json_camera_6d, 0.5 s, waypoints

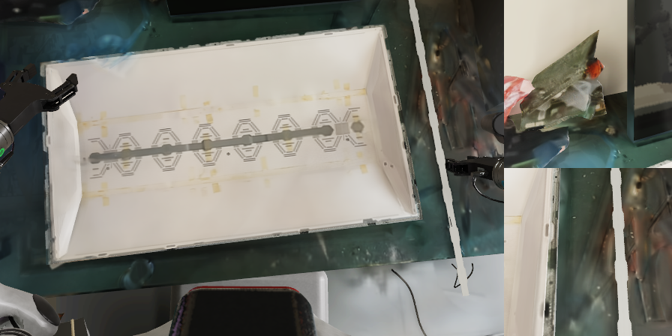R 401 -10 816, -5 -13 99, 99 -11 3, 36. L -329 -148 697, 22 -67 71, 97 24 -6, 66. Camera 897, 0 -17 -98
{"right": {"position": [0.401, -0.010, 0.816], "rotation": [-0.106, -0.985, -0.135, 0.993, -0.111, 0.033], "gripper": 0.036}, "left": {"position": [-0.329, -0.148, 0.697], "rotation": [0.127, -0.699, -0.704, 0.968, 0.241, -0.065], "gripper": 0.066}}

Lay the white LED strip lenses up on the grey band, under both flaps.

{"right": {"position": [0.411, 0.009, 0.842], "rotation": [-0.101, -0.994, -0.042, 0.995, -0.102, 0.018], "gripper": 0.036}, "left": {"position": [-0.329, -0.148, 0.697], "rotation": [0.127, -0.699, -0.704, 0.968, 0.241, -0.065], "gripper": 0.066}}
